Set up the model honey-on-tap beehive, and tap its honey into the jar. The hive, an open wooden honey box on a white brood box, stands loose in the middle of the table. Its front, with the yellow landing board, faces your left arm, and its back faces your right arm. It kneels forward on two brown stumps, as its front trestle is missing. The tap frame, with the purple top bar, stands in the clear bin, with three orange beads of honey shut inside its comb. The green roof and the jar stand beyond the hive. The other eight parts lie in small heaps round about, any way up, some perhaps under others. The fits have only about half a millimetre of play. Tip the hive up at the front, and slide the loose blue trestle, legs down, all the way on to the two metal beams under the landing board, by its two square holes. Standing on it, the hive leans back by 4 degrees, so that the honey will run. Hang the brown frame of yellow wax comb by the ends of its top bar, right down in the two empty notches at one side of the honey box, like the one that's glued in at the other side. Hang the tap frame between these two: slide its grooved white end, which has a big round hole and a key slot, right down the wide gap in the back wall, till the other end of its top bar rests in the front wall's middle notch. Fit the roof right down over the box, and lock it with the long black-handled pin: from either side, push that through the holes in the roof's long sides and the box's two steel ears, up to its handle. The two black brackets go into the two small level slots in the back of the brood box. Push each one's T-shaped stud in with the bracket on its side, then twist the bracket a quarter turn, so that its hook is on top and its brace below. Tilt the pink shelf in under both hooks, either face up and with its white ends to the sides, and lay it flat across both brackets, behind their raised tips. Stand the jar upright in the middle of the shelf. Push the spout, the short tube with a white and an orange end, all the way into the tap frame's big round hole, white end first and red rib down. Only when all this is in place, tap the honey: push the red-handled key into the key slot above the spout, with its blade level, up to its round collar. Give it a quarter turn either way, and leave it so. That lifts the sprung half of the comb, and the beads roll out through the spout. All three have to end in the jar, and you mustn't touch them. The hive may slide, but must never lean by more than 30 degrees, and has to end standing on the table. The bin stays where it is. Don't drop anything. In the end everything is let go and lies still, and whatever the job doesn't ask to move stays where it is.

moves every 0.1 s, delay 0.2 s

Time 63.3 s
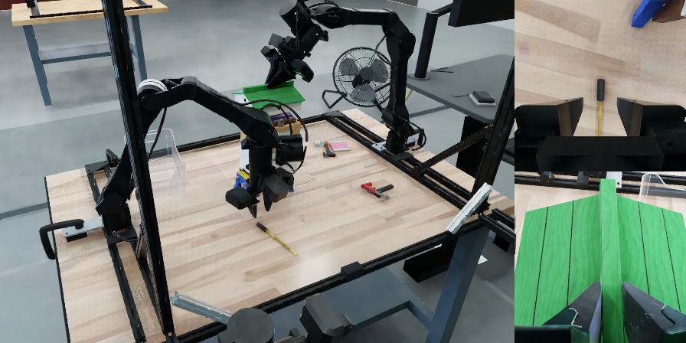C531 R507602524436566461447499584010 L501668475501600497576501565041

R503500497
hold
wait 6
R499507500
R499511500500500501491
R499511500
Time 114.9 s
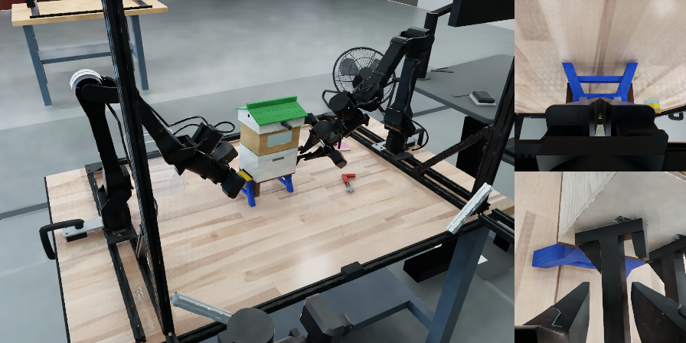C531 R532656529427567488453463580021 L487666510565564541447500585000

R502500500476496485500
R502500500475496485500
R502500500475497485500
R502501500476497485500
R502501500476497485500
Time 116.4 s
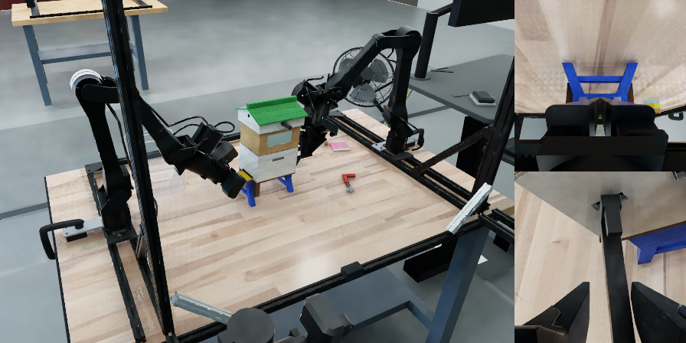C531 R534657529466558426453557567021 L487666510565564541447500585000

R500499500500500500479
R500500500500500500490
R499500500500500500491
R499499500500501500491
R500499500500500500491
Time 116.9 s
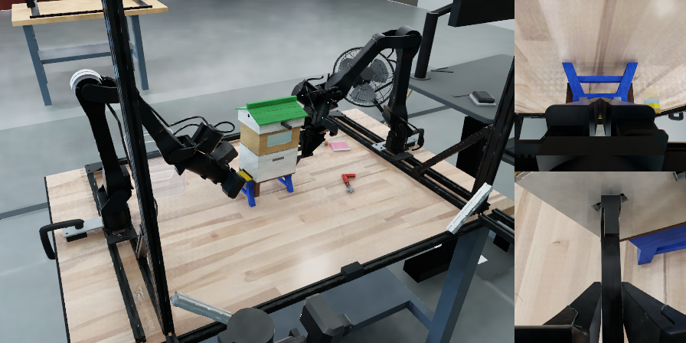C531 R534657529466558426453557567010 L487666510565564541447500585000

hold
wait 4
R500501500506501504491
R499502501511502508491
R499502502514502510491
R498501502515502509491
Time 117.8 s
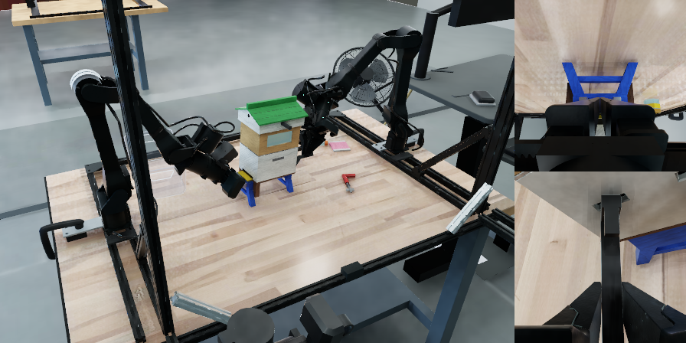C531 R534657529462562431451550571010 L487666510565564541447500585000

R498500502515502509491
R499501502515502509491
R499501503515502509491
R499500502515502509491
R498501503515502509491
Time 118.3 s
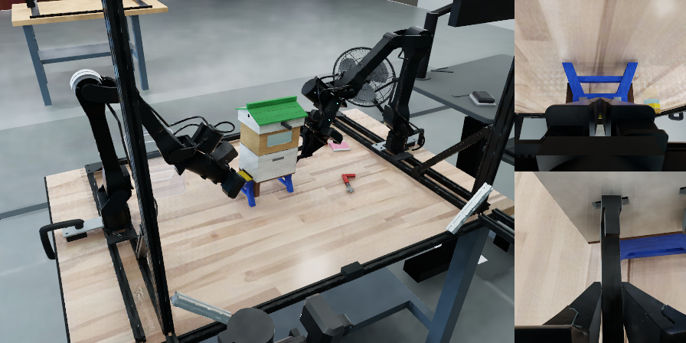C531 R534657530450570449447522582010 L487666510565564541447500585000

R499501503514502509491
R500501502509501506491
R500500501503500502491
hold
hold
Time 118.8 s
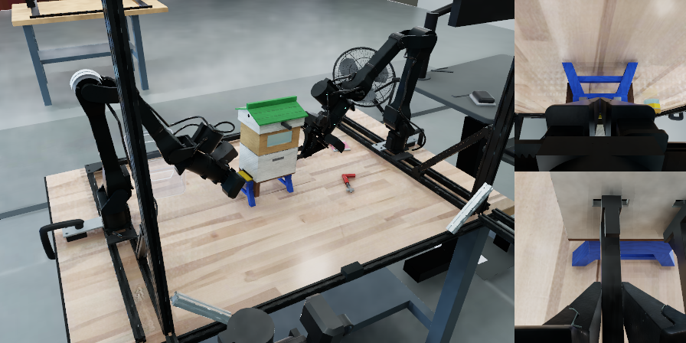C531 R533657531441572463447500585010 L487666510565564541447500585000

hold
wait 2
R500500500500500500514
R500500500500500500513
R500500500500500500511
hold
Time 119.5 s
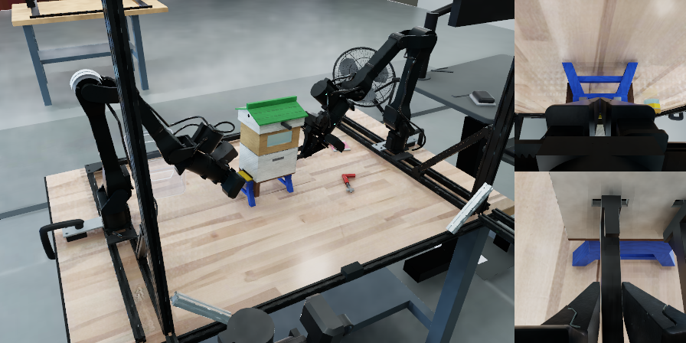C531 R533657531442572463447501585021 L487666510565564541447500585000

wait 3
R503493502
R506485504
R510487519498500497500
R513493534495499494500
R518501545494500493510
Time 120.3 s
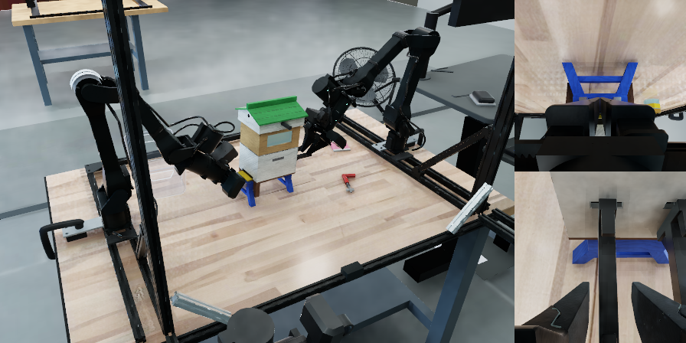C531 R535654534442573463447502585021 L487666510565564541447500585000

R521505548494502493510
R524508548495504494520
R526508548496505496515
R528510545498506497523
R529510543499508498515
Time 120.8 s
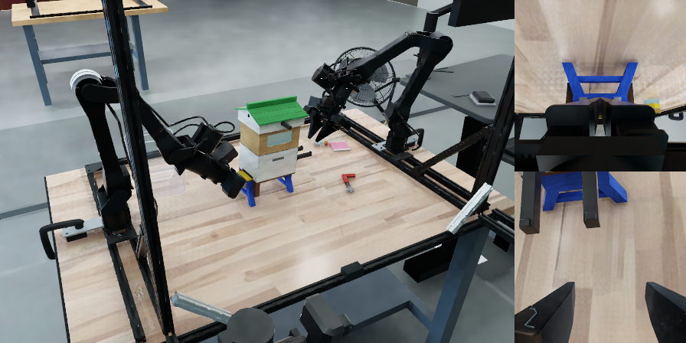C531 R546656558449575457452516586044 L487666510565564541447500585000

R531512540500509500522
R532513538502510501514
R533515534504510501516
R533515532505511500509
R534517528507510500505
